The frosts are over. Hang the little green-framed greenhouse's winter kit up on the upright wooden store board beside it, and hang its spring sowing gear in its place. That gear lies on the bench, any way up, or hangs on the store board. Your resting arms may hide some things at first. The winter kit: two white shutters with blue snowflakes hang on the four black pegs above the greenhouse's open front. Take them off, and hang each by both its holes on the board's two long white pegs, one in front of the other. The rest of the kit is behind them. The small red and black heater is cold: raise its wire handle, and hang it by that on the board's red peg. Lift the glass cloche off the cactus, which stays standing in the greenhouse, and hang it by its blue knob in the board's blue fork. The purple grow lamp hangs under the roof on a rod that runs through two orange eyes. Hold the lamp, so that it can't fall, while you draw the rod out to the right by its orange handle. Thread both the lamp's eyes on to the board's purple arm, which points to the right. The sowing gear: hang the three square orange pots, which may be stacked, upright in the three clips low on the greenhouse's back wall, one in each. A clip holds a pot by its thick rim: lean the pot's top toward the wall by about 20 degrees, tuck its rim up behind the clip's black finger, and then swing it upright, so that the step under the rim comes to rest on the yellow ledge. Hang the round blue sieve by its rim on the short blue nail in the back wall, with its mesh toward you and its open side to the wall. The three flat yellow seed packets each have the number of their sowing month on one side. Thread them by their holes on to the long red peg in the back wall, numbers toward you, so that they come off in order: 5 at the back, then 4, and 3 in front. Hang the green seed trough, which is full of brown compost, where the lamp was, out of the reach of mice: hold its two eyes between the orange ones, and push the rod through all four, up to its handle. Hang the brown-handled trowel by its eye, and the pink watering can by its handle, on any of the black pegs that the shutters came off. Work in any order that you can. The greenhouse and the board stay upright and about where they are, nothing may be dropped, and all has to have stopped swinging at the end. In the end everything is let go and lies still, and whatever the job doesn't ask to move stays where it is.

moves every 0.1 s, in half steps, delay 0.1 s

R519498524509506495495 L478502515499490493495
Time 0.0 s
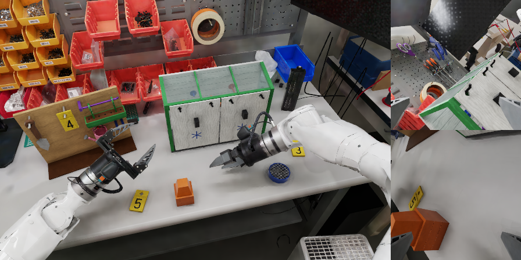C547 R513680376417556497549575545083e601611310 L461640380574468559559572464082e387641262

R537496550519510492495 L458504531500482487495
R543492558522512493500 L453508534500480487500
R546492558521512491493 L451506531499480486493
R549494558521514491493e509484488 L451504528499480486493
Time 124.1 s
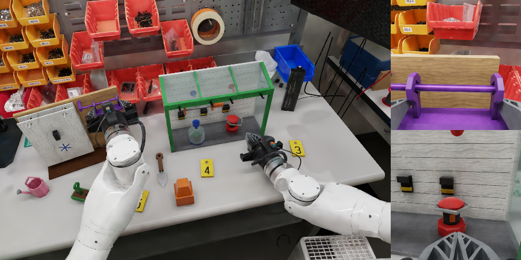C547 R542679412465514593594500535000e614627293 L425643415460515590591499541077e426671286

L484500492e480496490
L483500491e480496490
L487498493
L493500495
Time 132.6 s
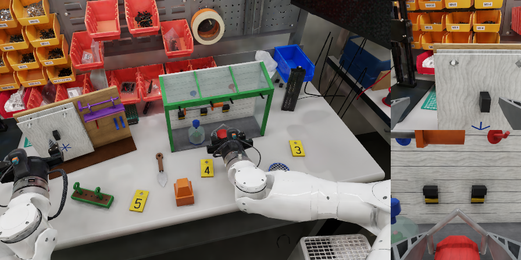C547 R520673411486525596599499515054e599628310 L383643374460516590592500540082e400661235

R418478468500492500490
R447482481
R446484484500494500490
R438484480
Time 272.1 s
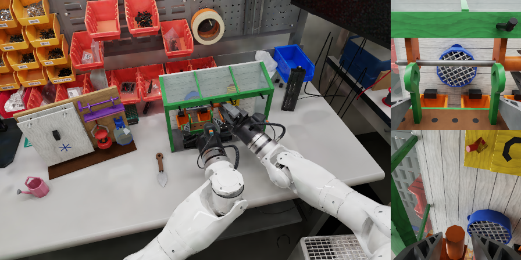C547 R515650420436472571493595532026e600644303 L500658408481514597598500519077e457674291

R495496504
hold
hold
hold
R500496500500498497474
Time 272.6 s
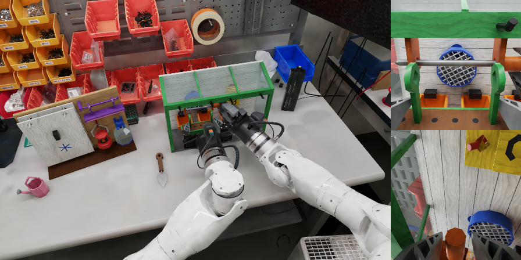C547 R514650421436472571493595532026e599644304 L500658408481514597598500519077e457674291

R500498500502498499474
R501500502500500500484
R500500500500500500484
R499500498500500500484
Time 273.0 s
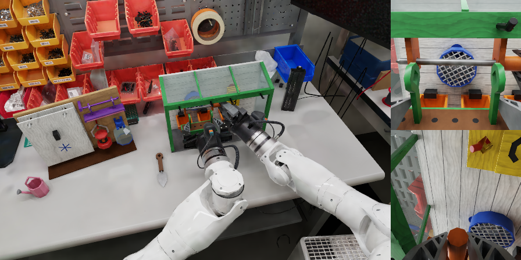C547 R514649421435472571494595532017e599644304 L500658408481514597598500519077e457674291

hold
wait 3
R510498503
R519496508
R537496512
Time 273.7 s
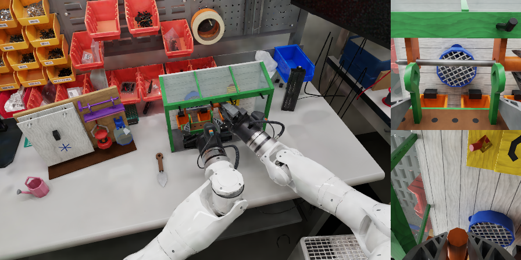C547 R515649421435472570494595532017e599644304 L500658408481514597598500519077e457674291

R550496514
R558496515
R558496515
R558496515
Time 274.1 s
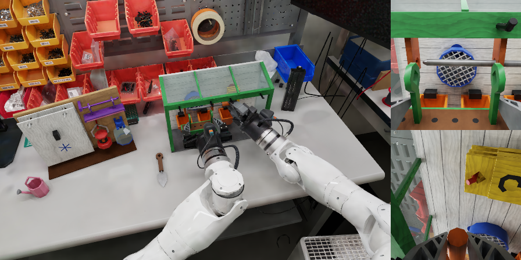C547 R523650423435472570493595531017e601643303 L500658408481514597598500519077e457674291

R558496515
R554496513
R547496511
R537498509
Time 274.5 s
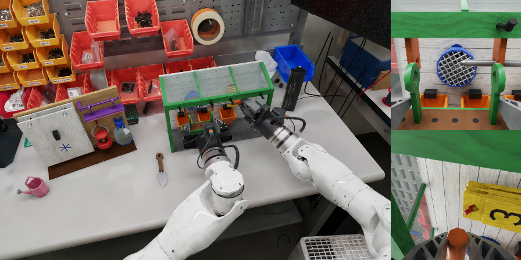C547 R533650425435472570493595531017e602642302 L500658408481514597598500519077e457674291

R522496505
R519496505
R519498505
R522498505
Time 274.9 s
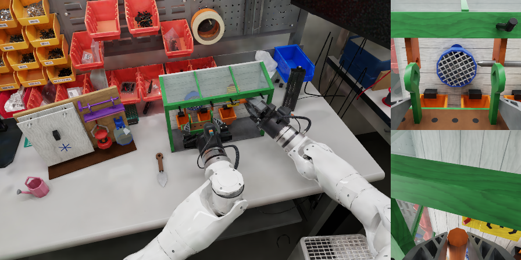C547 R537650426435472570493595532017e602642302 L500658408481514597598500519077e457674291

R519498505
R518498504
R518498504
R514498504
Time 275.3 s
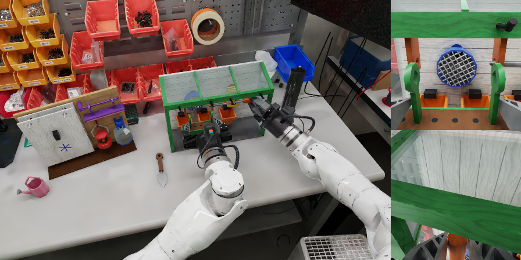C547 R540650426435472571493595532017e602642302 L500658408481514597598500519077e457674291

R509498505
R504496502
R500496500
R500496500
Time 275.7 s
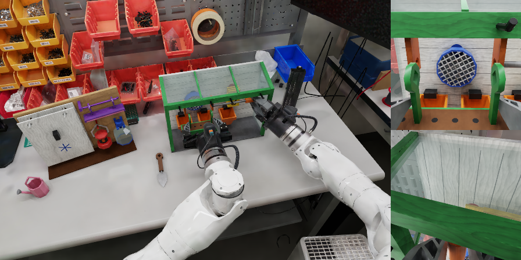C547 R542650427435472571494595532017e602641302 L500658408481514597598500519077e457674291

R501496502
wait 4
L496500514
L494500525
L493500526
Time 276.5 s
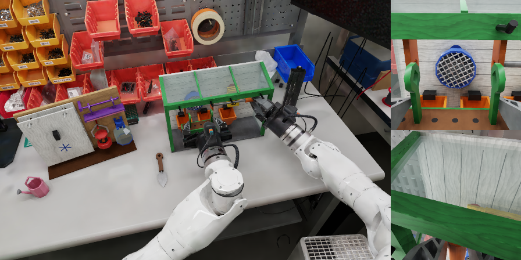C547 R542649427435472571494595532017e602641302 L500658410481514597598499519077e457674291

L496502521
L496502518
L495504517
L496502511
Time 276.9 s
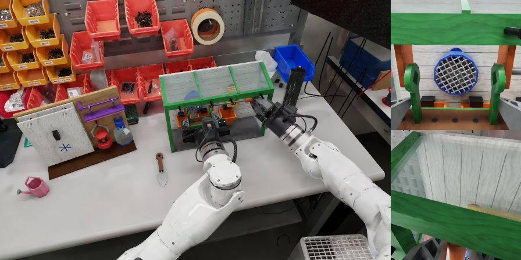C547 R542649427435472571494595532017e602641302 L499658414481514597598499519077e457672294

L496502511
L497502515
L497504515
L498502507
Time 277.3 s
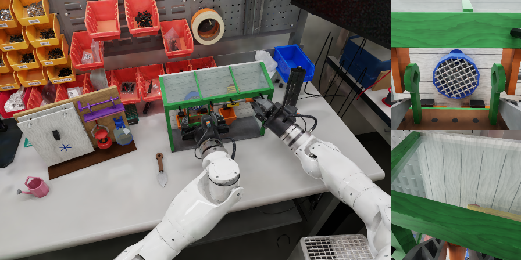C547 R542649427435472571494595532017e602641302 L498658416481514597598499519077e457671295

L500502503
hold
hold
L498504501
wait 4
R499502498
R499504498 L497502500500500503490
R493504495
R487504493
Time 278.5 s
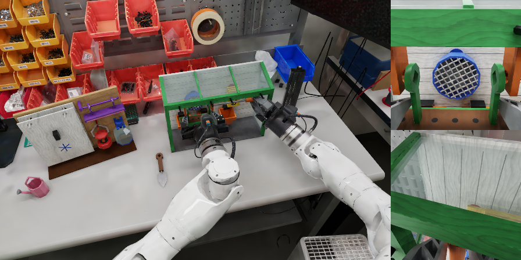C547 R542649427435472571494594532017e602641302 L498658417481514597598500519077e457671295

R487506493
R488506494
R486506496
R482504494
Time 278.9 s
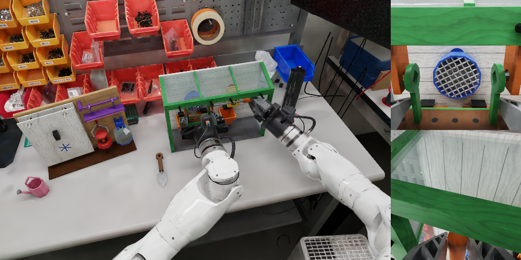C547 R540649426435471571494594532017e602641302 L498658417481514597598500519077e457671295

R481504495
R482504494
R482504494
R481504495
